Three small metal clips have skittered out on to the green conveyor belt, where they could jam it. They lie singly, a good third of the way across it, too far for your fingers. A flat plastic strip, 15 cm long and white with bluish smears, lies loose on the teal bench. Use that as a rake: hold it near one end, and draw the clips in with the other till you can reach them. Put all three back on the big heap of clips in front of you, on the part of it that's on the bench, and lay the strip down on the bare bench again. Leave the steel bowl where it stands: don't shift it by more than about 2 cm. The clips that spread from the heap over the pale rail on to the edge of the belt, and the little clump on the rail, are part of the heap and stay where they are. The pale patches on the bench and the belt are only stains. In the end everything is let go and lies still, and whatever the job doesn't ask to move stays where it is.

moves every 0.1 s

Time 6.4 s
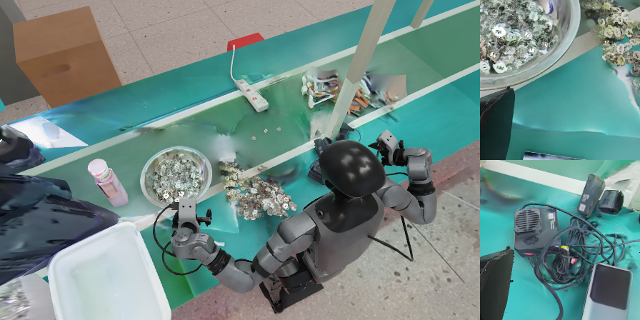C557 R608717399438559551566504575080e638711340 L463721348507558581600495495080e499709293

L500504498497506504466
L500508497495512507466
L500515493489522514480
L500520491485529519500e492479498
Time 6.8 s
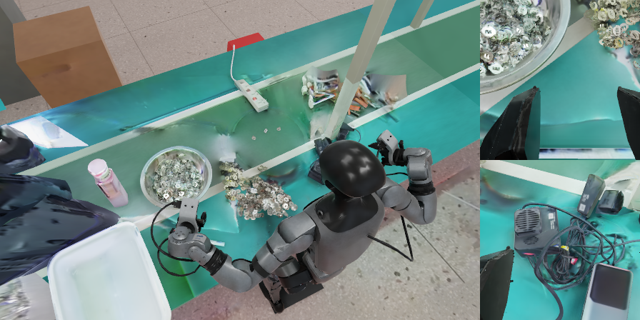C557 R608717399438559551566504575080e638711340 L463724347514565575597505478048e498707293

L500524489483534522500e490476500
L502524489484537521500
L502524490485537520500
L500525488483537522500
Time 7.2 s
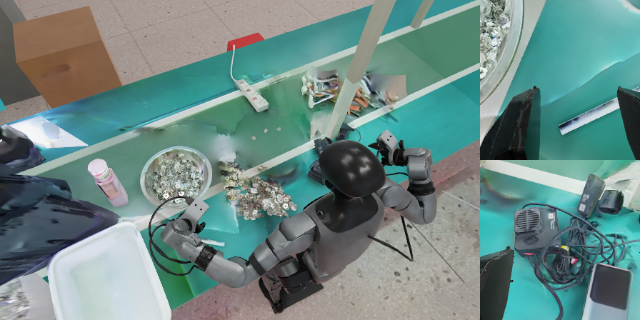C557 R608717399438559551566504575080e638711340 L464732343522582552575520437048e494701295

L499526487482536522500e491483510
L499525486482537522500e492482509
L500525487483537522500
L500526488483536521500
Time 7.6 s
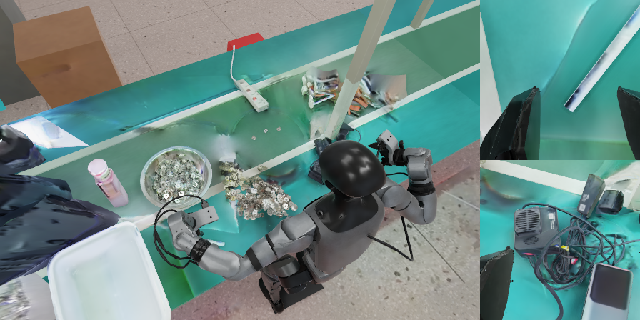C557 R608717399438559551566504575080e638711340 L464740339515596524534518408048e491696298

L499524488483536522500
L498521490483537522500e498490503
L497516491486530518500e498490501
L498512493489522514500
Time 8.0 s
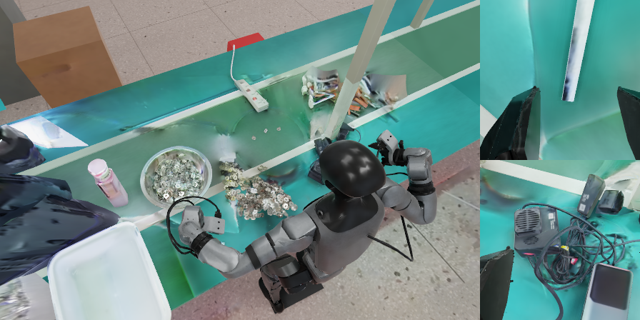C557 R608717399438559551566504575080e638711340 L464747335497600504492503400048e491694299

L499508496495511507500
L498502499498505504500
L498499501
L498499501
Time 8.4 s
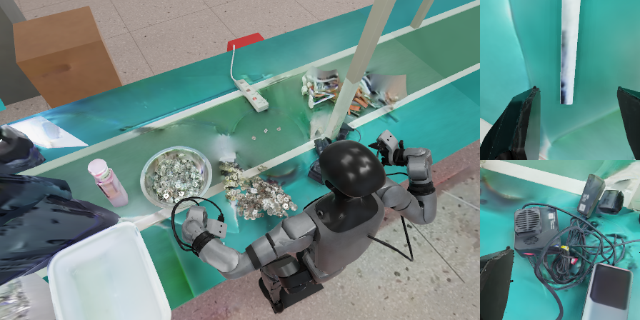C557 R608717399438559551566504575080e638711340 L464749334493600501485500401048e491694299

L498499501
L498499501
L498499501
L498499501
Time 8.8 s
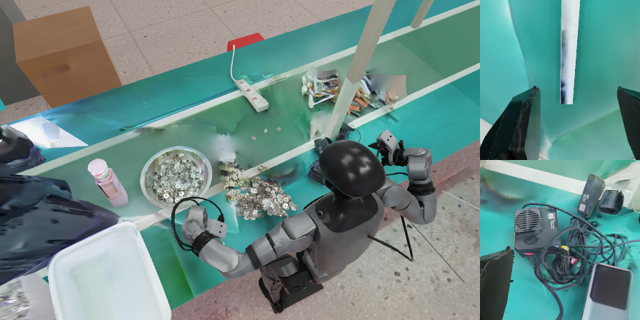C557 R608717399438559551566504575080e638711340 L464749335493600501484499401048e491694299

hold
hold
hold
hold
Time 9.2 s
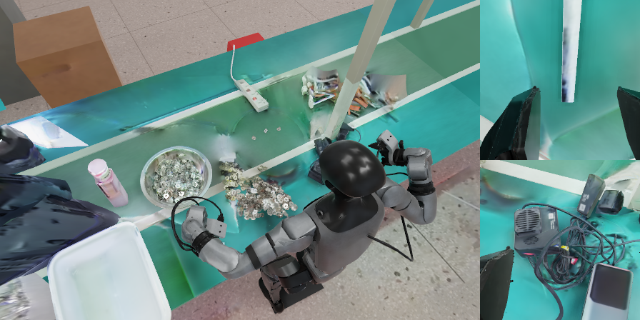C557 R608717399438559551566504575080e638711340 L463749335492600501484500401048e491694299

L494507502501501503484
L488515503501501506484
L481524503501501510491
L478529502500502512500
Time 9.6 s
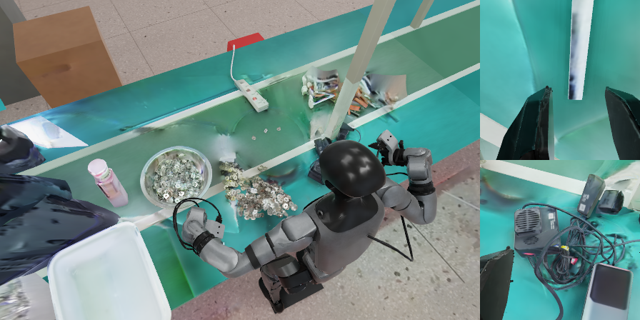C557 R608717399438559551566504575080e638711340 L459754337485599504483502401032e491698300

L484527499499501509500
L490520498499501505500
L496515497
L499513499
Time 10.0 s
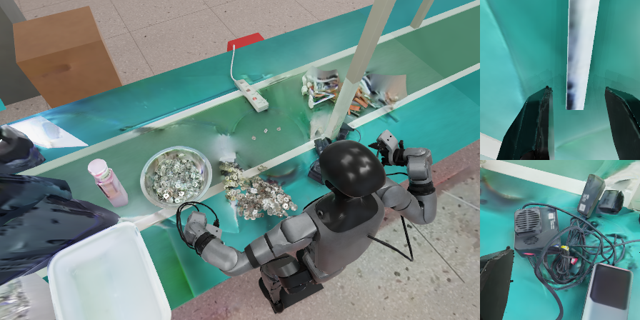C557 R608717399438559551566504575080e638711340 L456761337479598504482501402032e491702302

L500512499
L500510500
L500506499499500500469
L501504499499500500469
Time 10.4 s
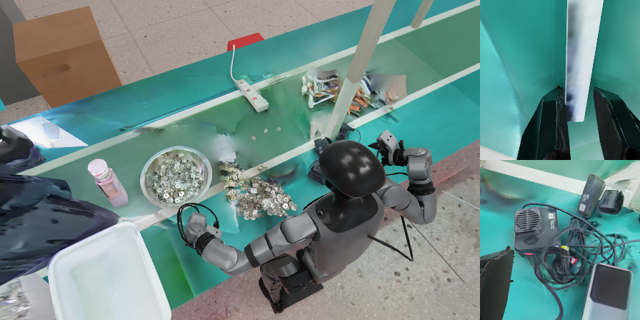C557 R608717399438559551566504575080e638711340 L455764337479598504482500402016e491703303

L502503500500500500483
L502503500500500500488
L502503500500500500488
L503503500500500499488
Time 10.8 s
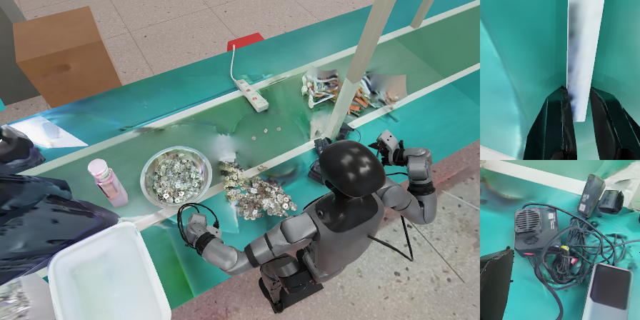C557 R608717399438559551566504575080e638711340 L455764337478598504483500402013e491703303

L503503500
L503503499
L503503499
L502503500
L502503500
L502503499
L503503499
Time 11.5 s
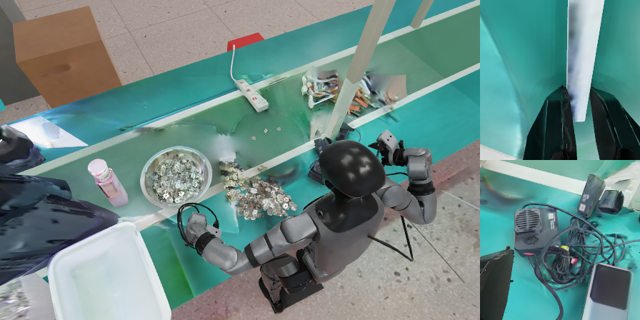C557 R608717399438559551566504575080e638711340 L455764337478597504483500402013e491703303

L503503499
L503502499
L503503499
L503502499
L503502499
L503503499
L504492501
L505482502500501498490
L513466513504500494490
L516452525509499493490
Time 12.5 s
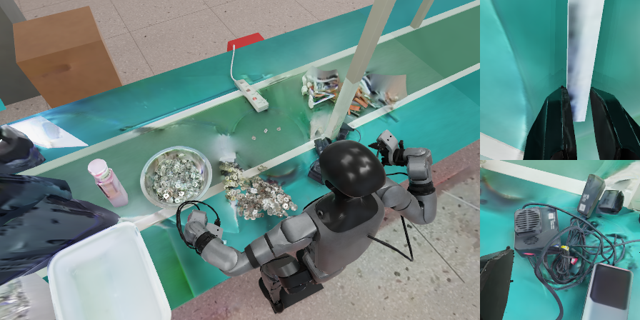C557 R608717399438559551566504575080e638711340 L458757338482598504483501401013e491701302

L527456537513498488490
L533466544515498485490
L536474549516497484490
L537479550516497483490
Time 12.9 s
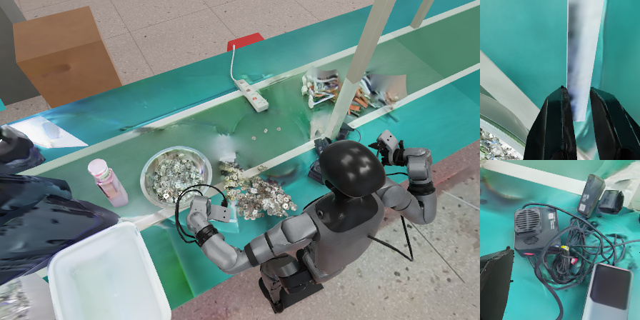C557 R608717399438559551566504575080e638711340 L469747353498598520488520403013e490700304

L538482549516497483490
L538482549516497483490
L537482548516497483490e499506514
L537481548516498483490e499506516
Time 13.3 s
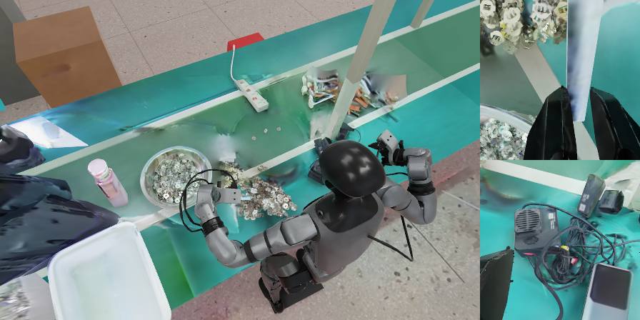C557 R608717399438559551566504575080e638711340 L482742370517591538498539408013e491705309

L537481547515498483490
L537481548516498483490
L529483538513498487490
L521486528510498491490
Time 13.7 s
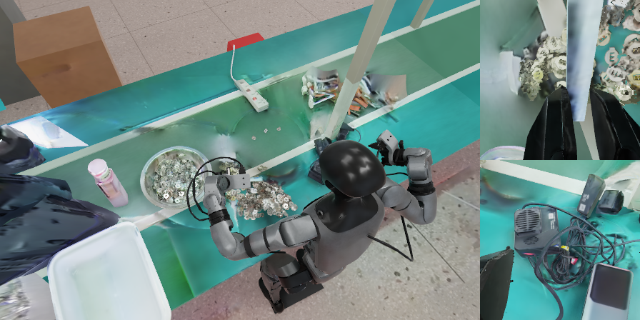C557 R608717399438559551566504575080e638711340 L493739384531579552510552415013e492710315

L511489516506499495490
L506491509504500498490
L502491505
L502491504
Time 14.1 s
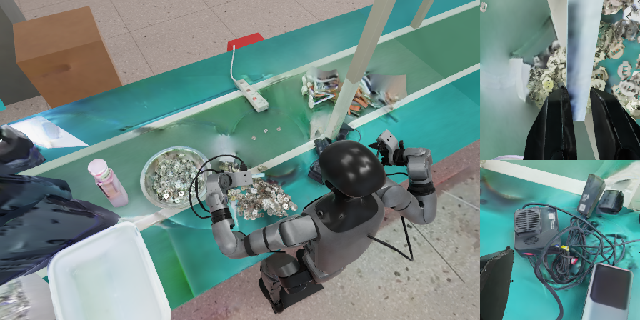C557 R608717399438559551566504575080e638711340 L495738386532577554513553416013e492711316

L502492504
L502492504503502500490
L501493503
L501496501
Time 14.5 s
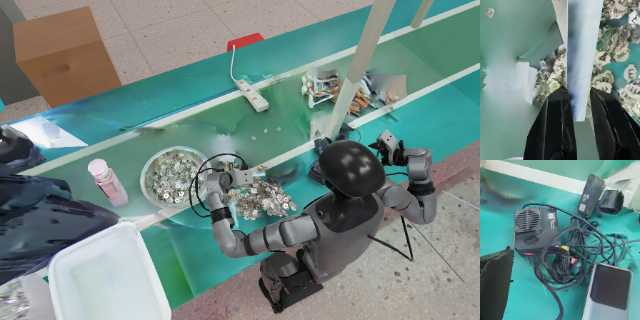C557 R608717399438559551566504575080e638711340 L496737387533576556511555417013e492710317

hold
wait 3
R499500501e500500501
R497501502501499500500e500501502
R493502504501497500500e499502504
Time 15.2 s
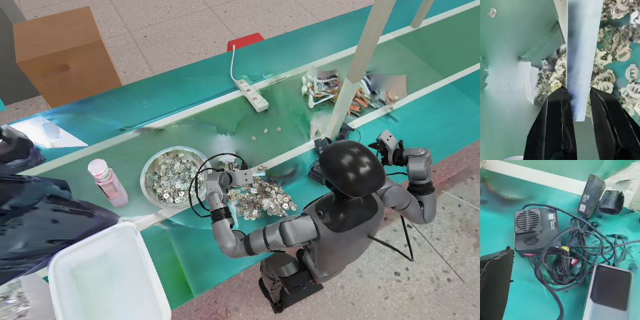C557 R608718399438559551566505575080e638711340 L496736387533576556511556418013e492710317

R488503507503495500500e499503507
R485504510504494500500e498504510
R481504512505493500500e497504512
R476505513505491500500e497505515
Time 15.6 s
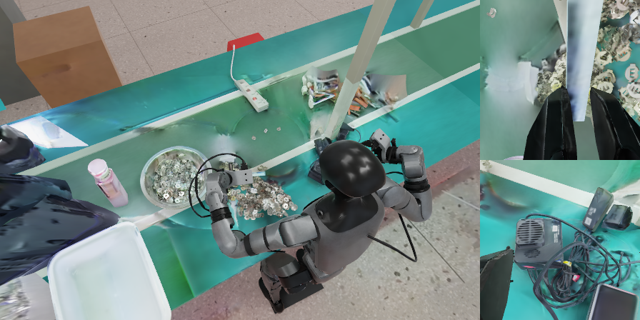C557 R602719402433557549560502580080e637713344 L496736387533576556511556418013e492710317

R472505514506490499500e496504517
R467504514507489499500e496505519
R464503514509489499500e495505519
R460503513510488500500e493505520
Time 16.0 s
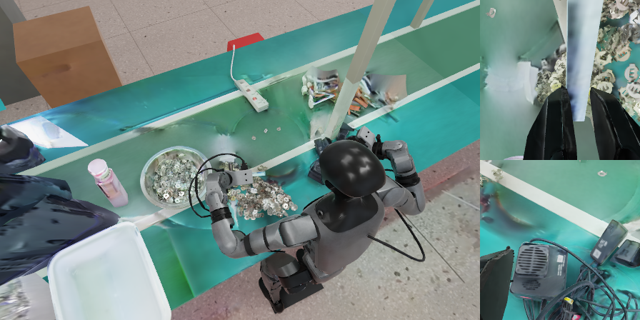C557 R590720407427552544549495587080e635714350 L496736387533576556511556418013e492710317

R456501511510487501500e492504521
R453500509511486501500e492503523
R450498505512486501500e491502523
R448497502513486502500e490501523
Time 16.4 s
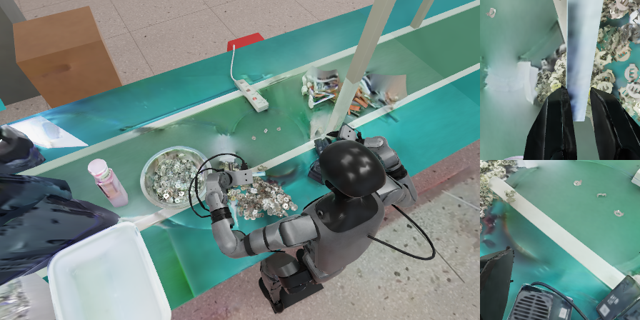C557 R574720411420545538535484592080e632716358 L496736387533576556511556418013e492710317

R446495498513486503500e489500524
R446495494513486503500e489499524
R447494489513486504500e488498524
R449494484513486504500e488497522
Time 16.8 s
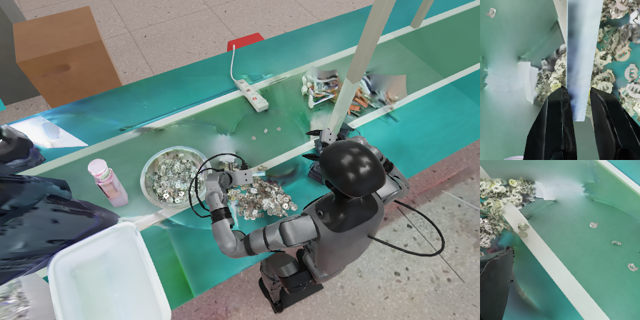C557 R555718409412537530520471594080e628715367 L496736387533576556511556418013e492710317

R451493481512486505500e488495522
R454493479512486505500e487494522
R458494476511487505500e487493521
R462495474510488505500e488493519
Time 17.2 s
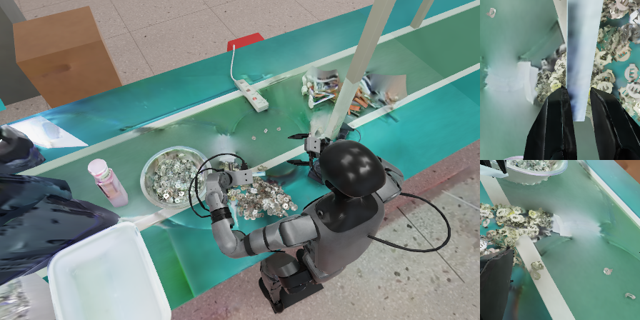C557 R540717402407529520507460591080e624713374 L496736387533576556511556418013e492710317

R466496472510488505500e488492518
R470498472509489505500e489491517
R475498473508490505500e490490516
R479499474507490505500e490490514
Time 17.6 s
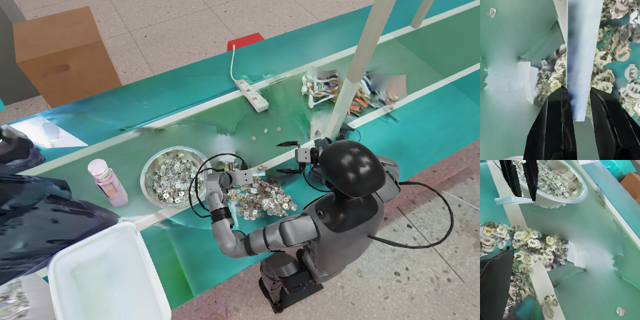C557 R530717393404524511498452588080e620710380 L496736387533576556511556418013e492710317

R483499476506491504500e491491513
R486500478506492504500e491491511
R489500480505494504500e492491510
R492500482504494504500e493491509
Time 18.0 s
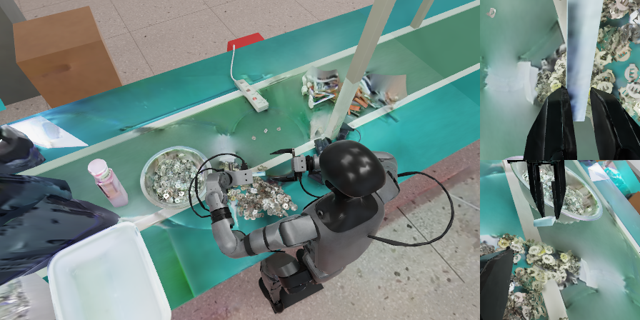C557 R525719386402521504492447585080e618707384 L496736387533576556511556418013e492710317

R494499484504495503500e494492508
R495498487503496503500e495493507
R496497490503497503500e495494505
R497496493503497503500e497495504
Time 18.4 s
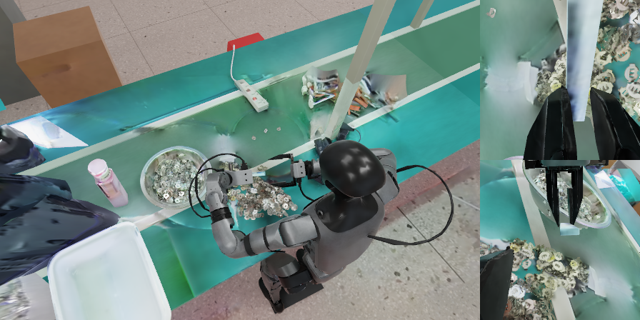C557 R524721382402520501490446583080e616705385 L496736387533576556511556418013e492710317

R497495496503498502500e498497503
R497493498502498502500e498498502
R497492499502499503500
R497491499502499503500
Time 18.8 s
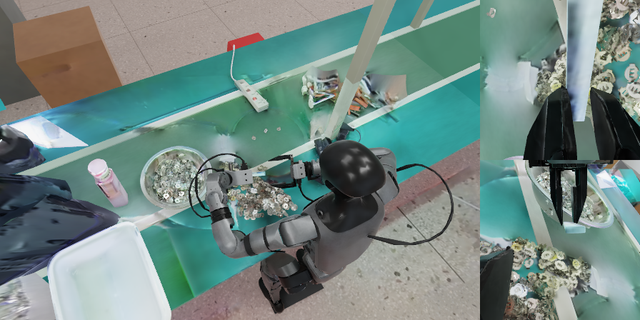C557 R524722382402521500489446583080e616705386 L496736387533576556511556418013e492710317

R497491498502499503500
R497491498502499503500
R498492498502499502500
R499494500
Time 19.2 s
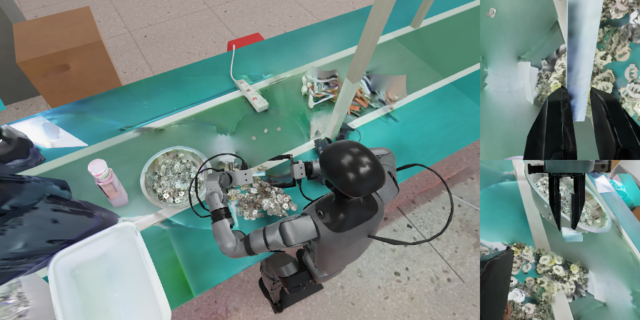C557 R524720381402519500489444582080e616705386 L496736387533576556511556418013e492710317

R499497500
hold
hold
hold
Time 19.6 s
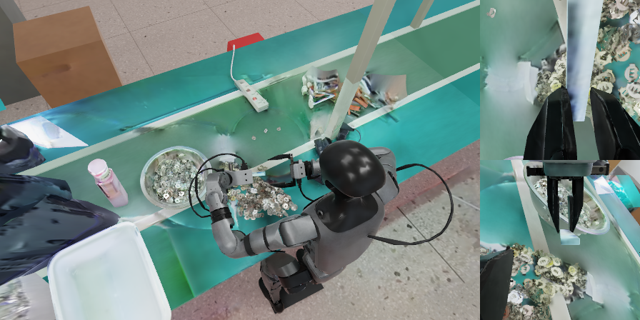C557 R524720381402518500489444582080e615705386 L496736387533576556511556418013e492710317

hold
R492501499500500500460
R485503499500500500460
R480505500500500500460
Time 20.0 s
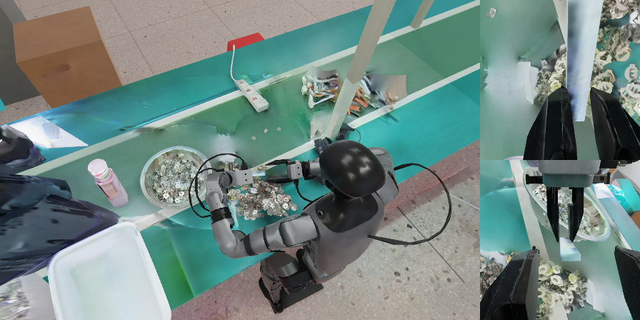C557 R520719380401517499489444582041e612706387 L496736387533576556511556418013e492710317

R481508501500501499480
R488507501500501499466
R495505502500501499473
R500503503501501499487
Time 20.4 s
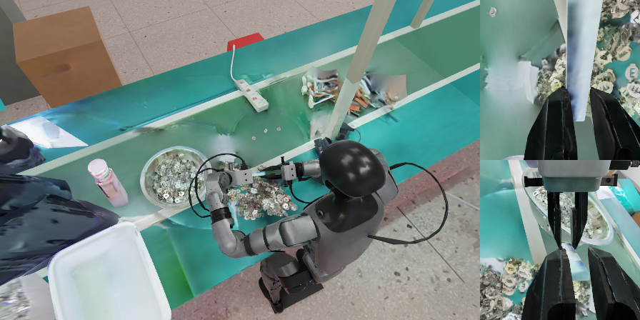C557 R516720380401517499489444582013e608708387 L496736387533576556512556418013e492710317

R500503502501501499489
R500503502501501499488
R500503503501501499489
R500503502
R500503502
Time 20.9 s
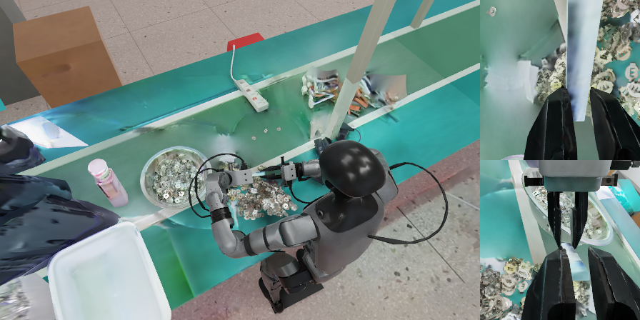C557 R516720380401517499489444582013e608708387 L495736387533576556512556418013e492710317

R500502502
R500502502
R501502502
R501502502
R501501502
R501501502
R501501501
hold
L501500500500500500524
L500500500500500500524
L499500501500499500518
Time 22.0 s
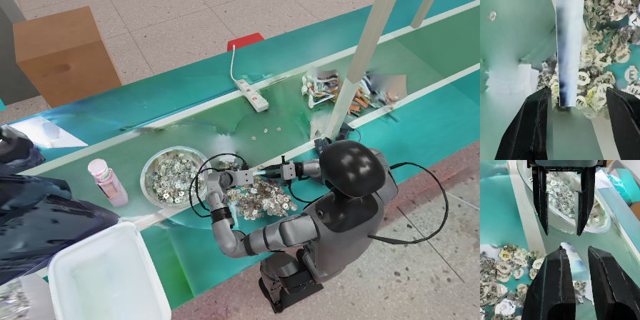C557 R517723383402520503490443582013e608708387 L496736387534576556510556418035e492710317

R497493491498496503490 L497500500
R498494492498497502490 L497500500
R499496495 L498500500
R499498498
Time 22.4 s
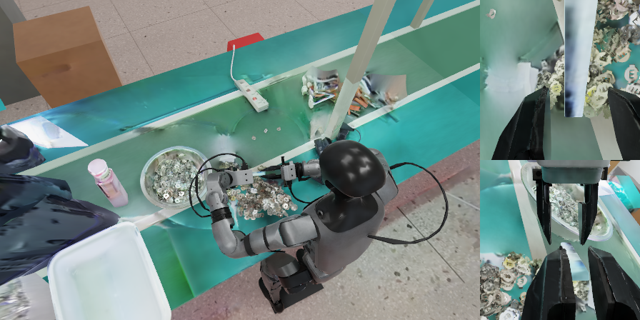C557 R516721381402518500490443582013e608708387 L496736387533576556511556418036e492710316

L495492494
L492485488
R503501508497505500490 L483477477500497499500
R506503515494510500490 L476474470500494499500
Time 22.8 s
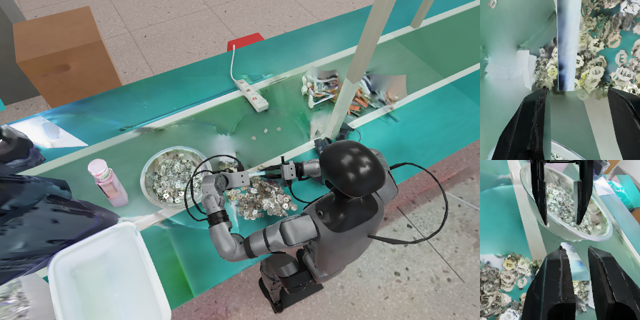C557 R517721382402518502492445583013e608708387 L491732381531577556514554417036e491707312

R511505529489519500490 L468472465501491499500
R515507538485524500490 L465471464502490500500
R517508543482528500490 L469475471503491500500e500478477
R518508544482529500490 L475479478503493500500e500481483
